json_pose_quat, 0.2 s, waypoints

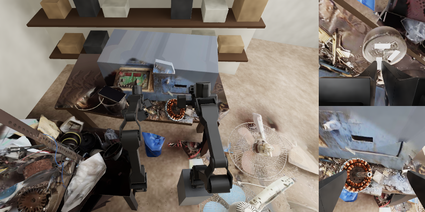R 348 -152 279, 77 0 -64, 0 -100 -1, 86. L 437 173 52, 33 15 -93, -43 90 -1, 5. Camera -174 36 981, 57 -1 -82, -6 -100 -3
{"right": {"position": [0.348, -0.152, 0.279], "rotation": [0.002, -0.906, 0.003, -0.423], "gripper": 0.086}, "left": {"position": [0.437, 0.173, 0.052], "rotation": [0.183, -0.218, 0.958, 0.039], "gripper": 0.005}}

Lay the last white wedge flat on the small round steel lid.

{"right": {"position": [0.348, -0.151, 0.279]}, "left": {"position": [0.437, 0.173, 0.048], "rotation": [0.183, -0.216, 0.958, 0.039], "gripper": 0.000}}
